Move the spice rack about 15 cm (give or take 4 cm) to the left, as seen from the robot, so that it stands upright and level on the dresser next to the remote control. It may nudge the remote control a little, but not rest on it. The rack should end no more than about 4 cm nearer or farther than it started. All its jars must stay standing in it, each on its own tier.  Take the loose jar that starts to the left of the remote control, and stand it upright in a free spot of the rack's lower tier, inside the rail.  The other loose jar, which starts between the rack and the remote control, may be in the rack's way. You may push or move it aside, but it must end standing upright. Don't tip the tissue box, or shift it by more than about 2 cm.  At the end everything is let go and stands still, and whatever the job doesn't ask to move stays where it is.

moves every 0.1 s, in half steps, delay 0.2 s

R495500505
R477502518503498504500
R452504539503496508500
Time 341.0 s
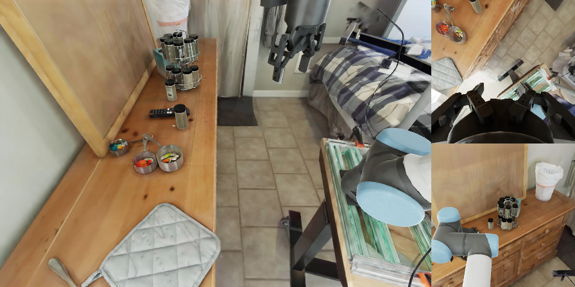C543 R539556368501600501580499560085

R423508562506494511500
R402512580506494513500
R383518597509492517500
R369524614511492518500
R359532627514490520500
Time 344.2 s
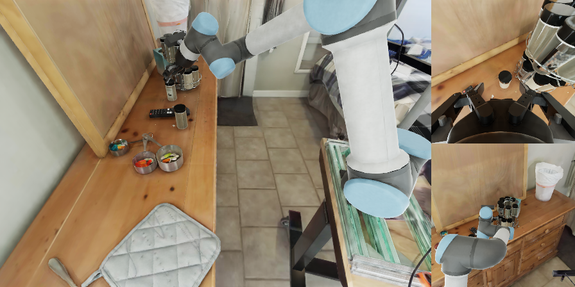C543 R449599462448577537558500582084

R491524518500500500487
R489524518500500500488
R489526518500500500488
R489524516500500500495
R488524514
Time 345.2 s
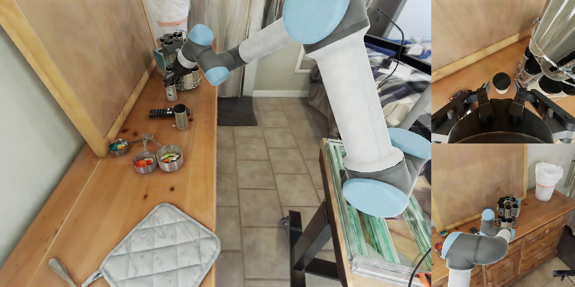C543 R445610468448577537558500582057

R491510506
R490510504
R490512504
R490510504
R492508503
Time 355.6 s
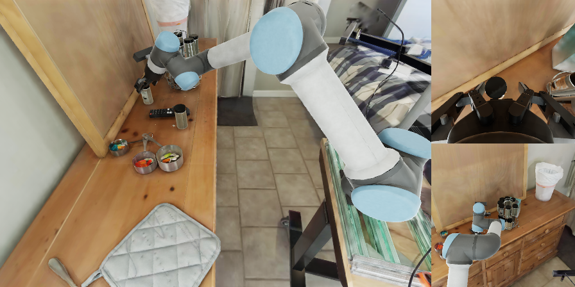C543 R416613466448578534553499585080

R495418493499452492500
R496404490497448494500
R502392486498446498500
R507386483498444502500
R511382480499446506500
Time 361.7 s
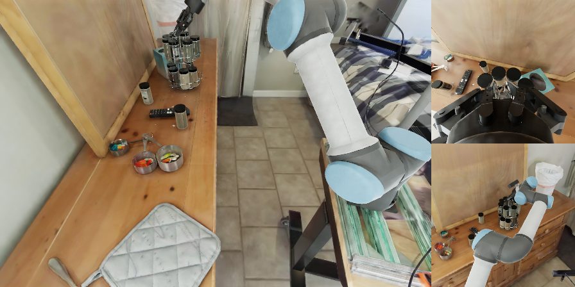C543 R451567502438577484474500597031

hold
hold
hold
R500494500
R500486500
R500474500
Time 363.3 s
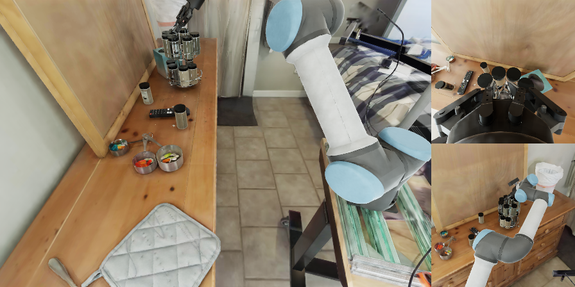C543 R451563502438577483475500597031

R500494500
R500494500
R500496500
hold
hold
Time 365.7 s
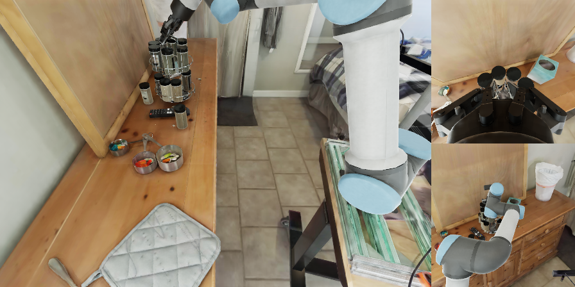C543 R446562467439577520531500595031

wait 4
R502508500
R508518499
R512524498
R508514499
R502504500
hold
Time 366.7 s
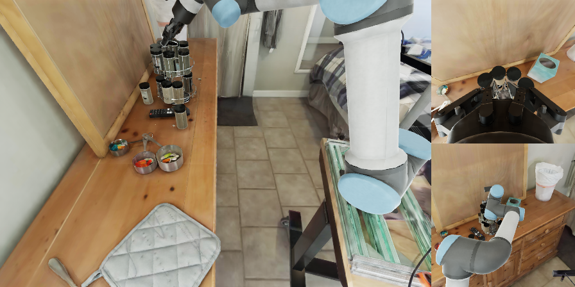C543 R447566466439577520531500595031

hold
hold
R500500500500500500539
R500500500500500500539
R500500500500500500539
R500502500500500500531
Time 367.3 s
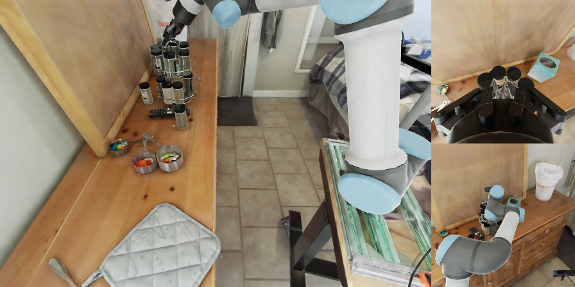C543 R447565466439576520531500595039

R500506500500500498520
R500506500500500498509
R502506500
R500508500
R500506500
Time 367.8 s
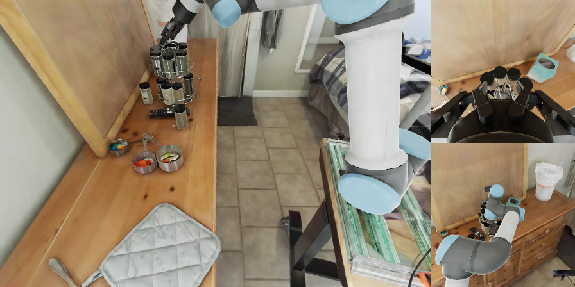C543 R447565466439576521531499595070

R500506500
R500504500
R500504500
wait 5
R508502499500500502500
R525498492501502506500
R552494481502502512500
R576488469505504517500
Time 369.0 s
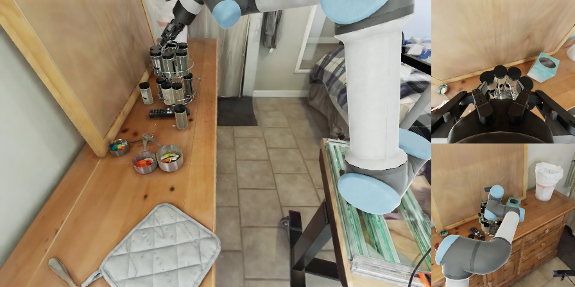C543 R448566466438576520531500595070

R592488458508504521500
R597490449508504521500
R590492446507504519500
R575494451507502515500
R551494465506502511500
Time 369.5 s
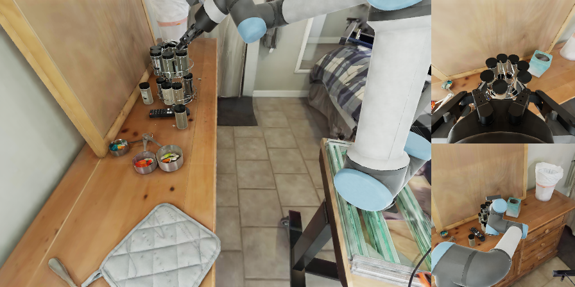C543 R467566456429566525534500594070

R524492484503500506500
R508492497
R502492502
R502494502
R502492500
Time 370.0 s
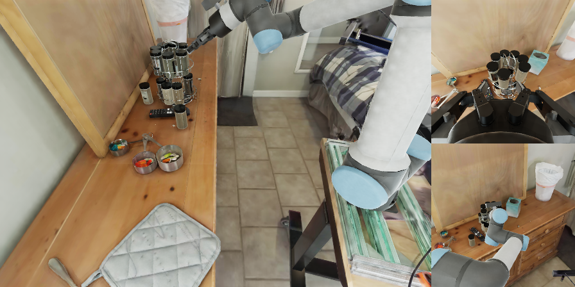C543 R473566452427562527534500594070

R502492500
R502494500
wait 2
R497512492
R484544468
R472588434
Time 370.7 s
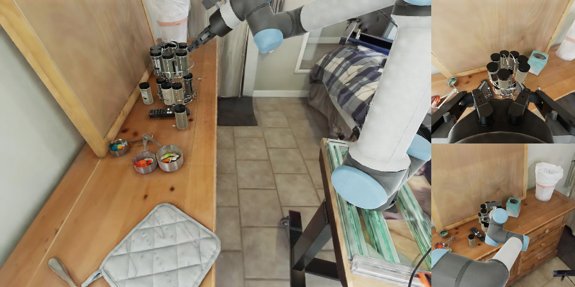C543 R474565452426562527534500594070

R466624398
R473642375
R484640361
R495624365
R505598386
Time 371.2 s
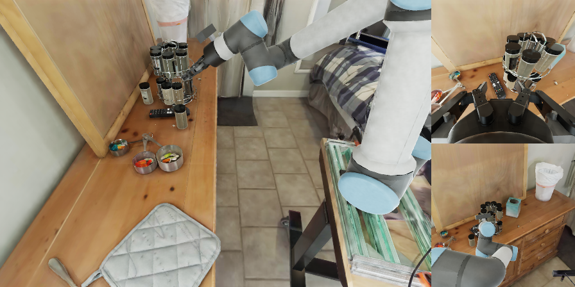C543 R468590430426561527534499594070

R507564424
R504532465
R500512490
R500506498
R500506498
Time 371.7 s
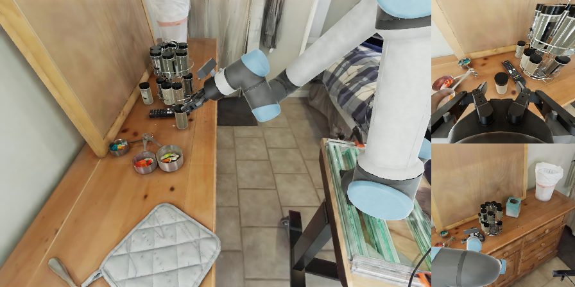C543 R469602414426561527534500594070

R500506498
R500504500
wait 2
R479526508
R445578520
R431600522
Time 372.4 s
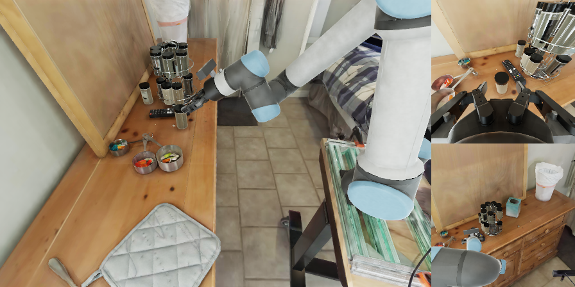C543 R469603414426562527534500594070

R456568514
R487520504
hold
hold
hold
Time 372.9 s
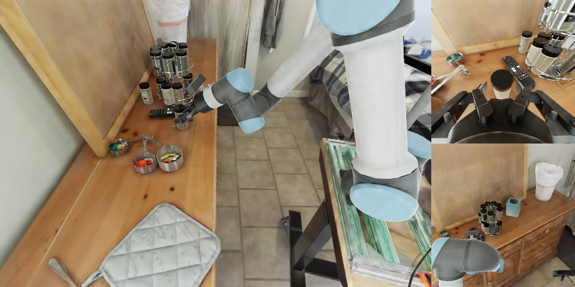C543 R460617417426562527534500594070

R500498500500500502460
R500498500500500502460
R500498500500500500460
R500502500500500500460
R500500500500500500460
R500500500500500500460
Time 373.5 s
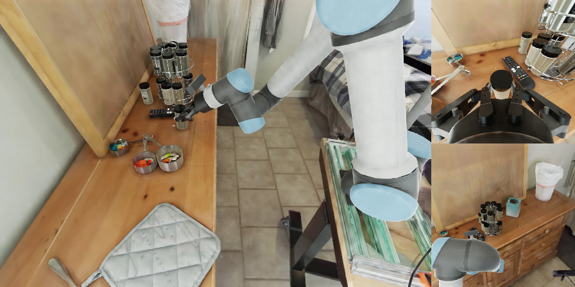C543 R460616417426562527534500594040

R500500500500500500460
R500500500500500500460
hold
hold
hold
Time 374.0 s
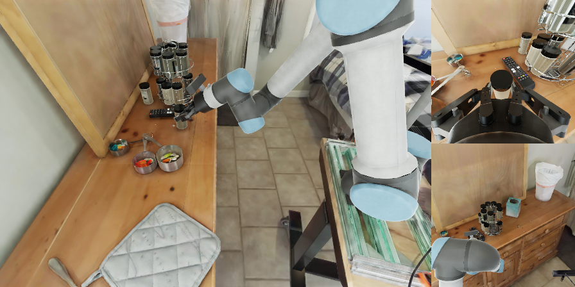C543 R460616417426562527534500594040

hold
R500490500
R500480500
R500470500
R500466500
R498462502
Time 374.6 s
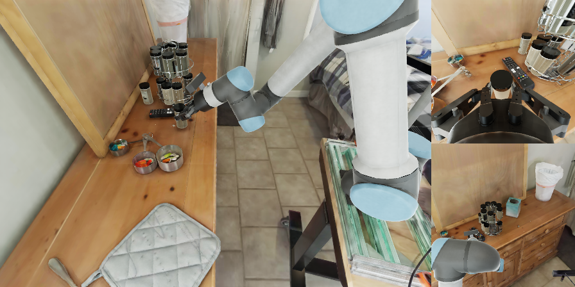C543 R460615417426562527534500594040

R498466502
R498478502
R500488500
R498494500
R498494500
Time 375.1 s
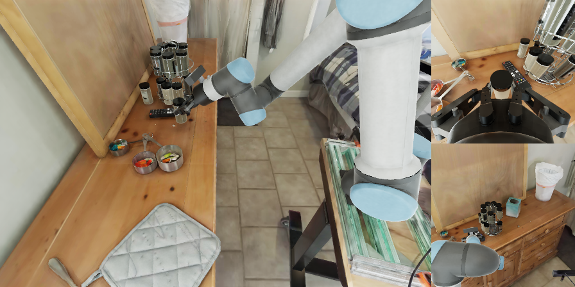C543 R460609417426562527534500594040

R498496502
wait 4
R499496506500502502490
R500492526500502510490
R502484557502504522490
R508480584503504532490
R517476601506506537490
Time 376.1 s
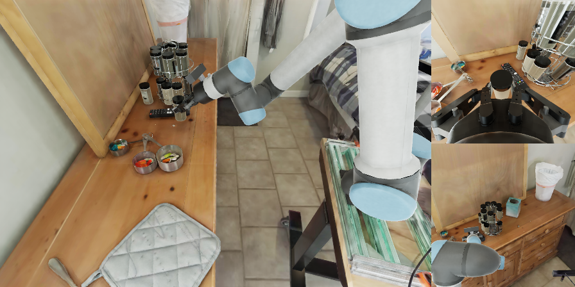C543 R460607421423557528535502594040

R533474608509504539490
R547476608511502541490
R561480599515500540490
R571486585516500536490
R575492568517500530490
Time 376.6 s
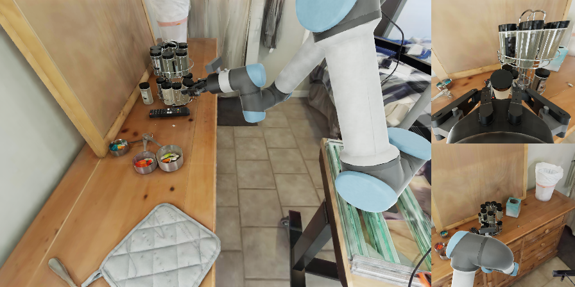C543 R467600444410528533536505593040

R568498551516498524490
R555504535513498516490
R536506520508498509490
R518506509
R504506501
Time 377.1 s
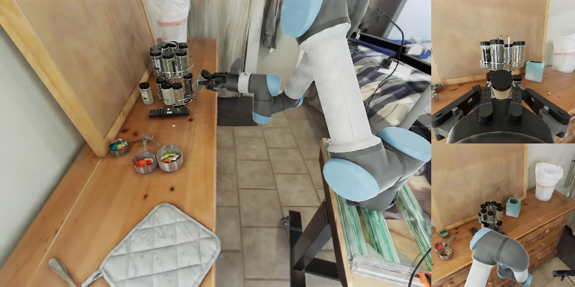C543 R481598456406508535535500594040

R500506500
R500506500
R500506500
R500506500
R500506500
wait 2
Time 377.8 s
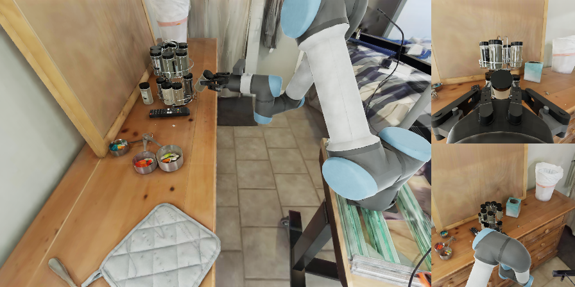C543 R482599456406507534534500594040

hold
hold
R490502504
R479502508502500502490
R473504511
R471506511501500504490
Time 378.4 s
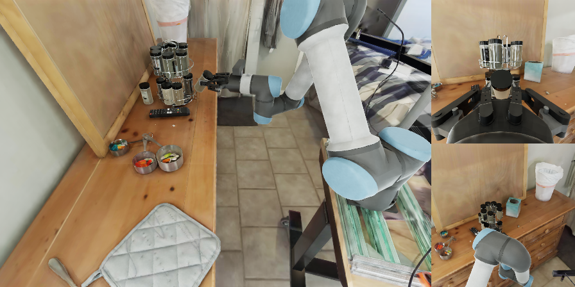C543 R480599457406507534534500594040

R471506511
R471506509501500504490
R473508509
R473514509501500504490
R475518508
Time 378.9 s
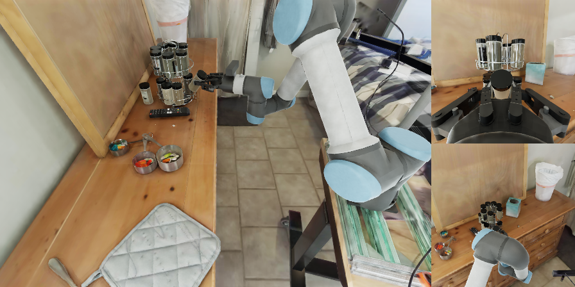C543 R474600459406504535535500594040

R479520506500500498490
R482518503496500487490
R484518503492500475490
R486512502489498469490
R488506502491498469490
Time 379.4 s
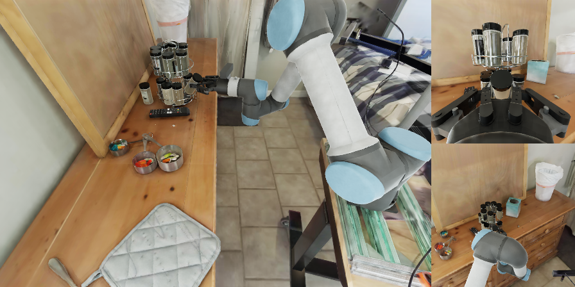C543 R470604461407509535535500594040

R490500502491500469490
R490498502491500469490
R488498502489500469490
R488498502489500469490
R488498502491500471490
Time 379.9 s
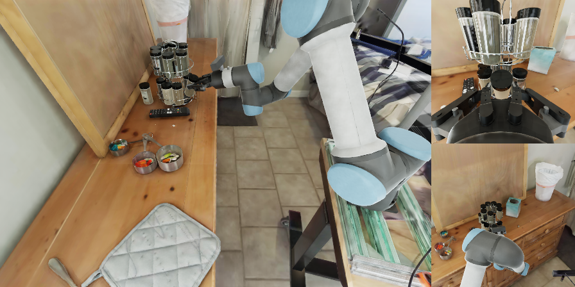C543 R467607462412534532534501594040

R490498502493498473490
R492498501495498481490
R494498499496500487490
R494500499498500490490
R494500499499500492490
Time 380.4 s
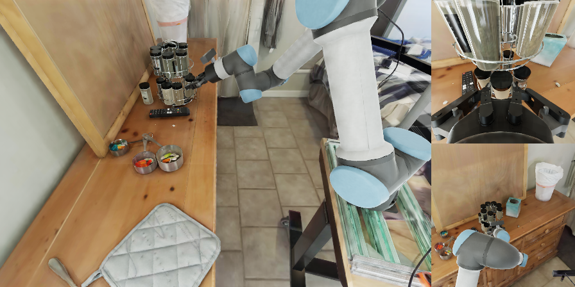C543 R465609462421555528534501594040

R494500501499498492490
R496498501499500494490
R496498501
R498496498502500498490
R498498498
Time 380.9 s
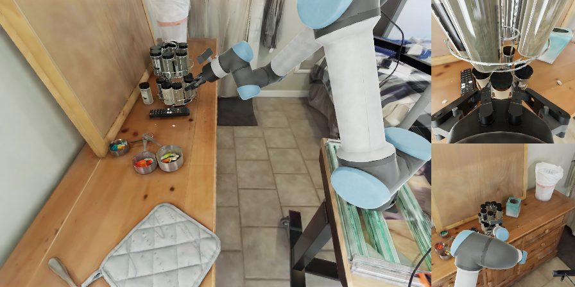C543 R464610463424560527534501594040

R498500498500498498490
R498500500
R498500500500500498490
R498500500
R498502500499500496490
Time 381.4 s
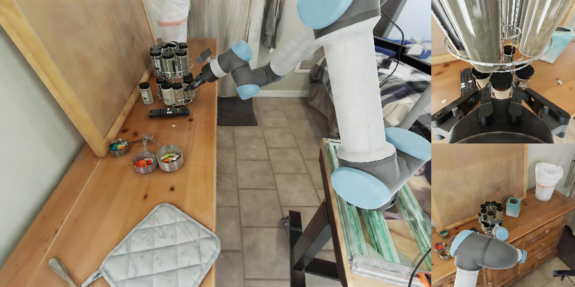C543 R464611463425561527534500594040

R498504500
R498504498
R498502498
R498502498
hold
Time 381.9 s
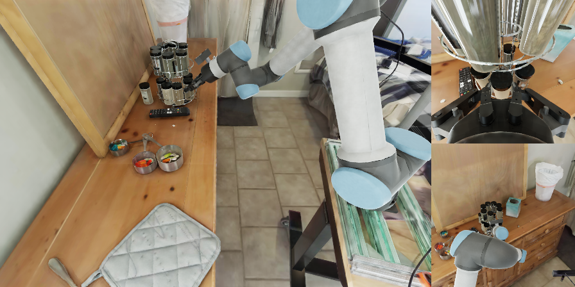C543 R464612463426562527534500594040

hold
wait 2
R498500500500500498514
R498500500500500498510
R500500500500500500510
R500498500500500500506
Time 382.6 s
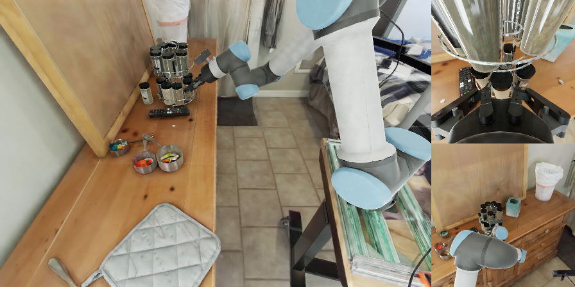C543 R463612463427563527534500594044

hold
hold
hold
hold
hold
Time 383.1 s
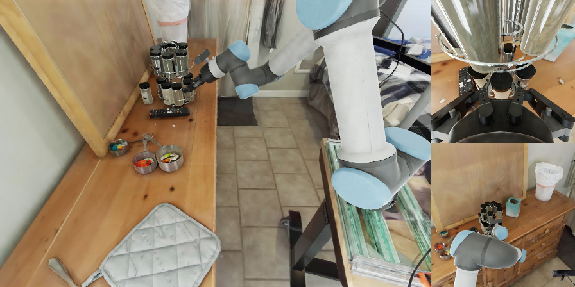C543 R463612463427563527534500594050

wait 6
R510492496
R519486493
R525480492
R517486495
R517484495500500500505
R521484492500500500505
R527480491500500500505
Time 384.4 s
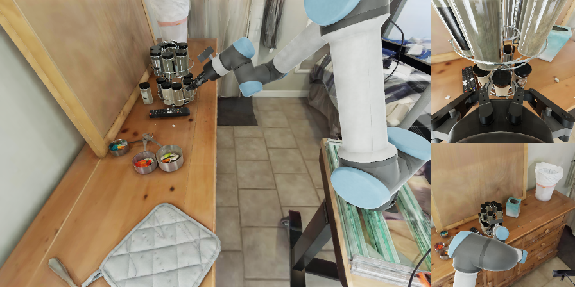C543 R467609461427563527534500594050

R523482492
R523482492500500500516
R523482492500500500516
R525480492500500500516
R523482494
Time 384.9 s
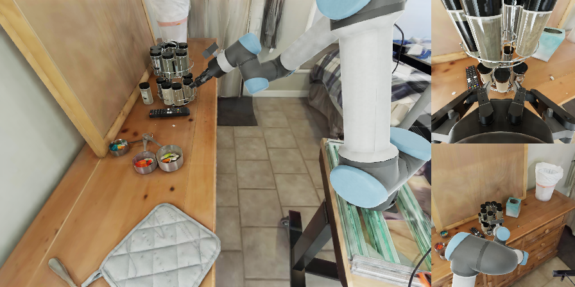C543 R472604459427563527534500594067

R523482492500500500514
R525482492500500500514
R525480492500500500513
R519486495
R510492498
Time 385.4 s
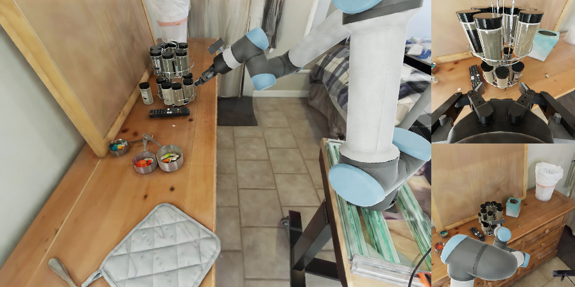C543 R478600457427563527534500594085

hold
hold
hold
hold
hold
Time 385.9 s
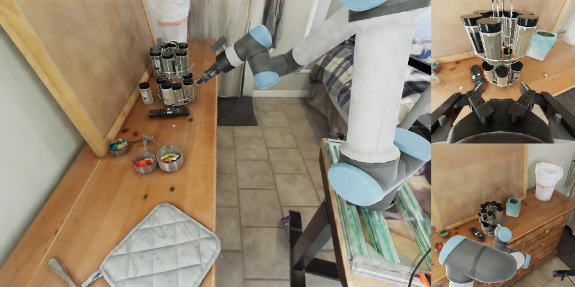C543 R479598457427563527534500594085

hold
hold
hold
hold
hold
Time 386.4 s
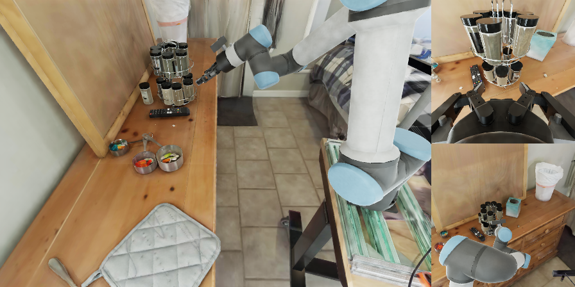C543 R479598457427563527534500594085

hold
hold
hold
hold
hold
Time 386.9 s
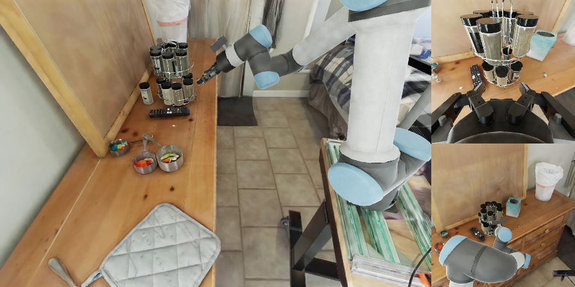C543 R479598457427563527534500594085

done
